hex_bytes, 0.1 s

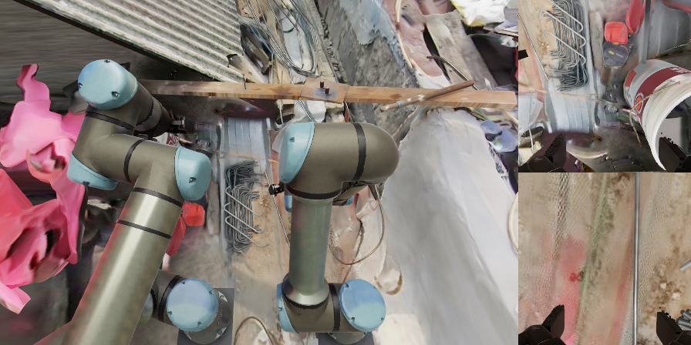R 102 1038 613, -5 98 20, -97 1 -25, 88. L -242 535 499, -2 87 49, -100 -2 -1, 88. Camera 1050, -1 82 57, 100 1 0

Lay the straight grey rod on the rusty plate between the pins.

87987F88380481B7ED000800800800800800800000
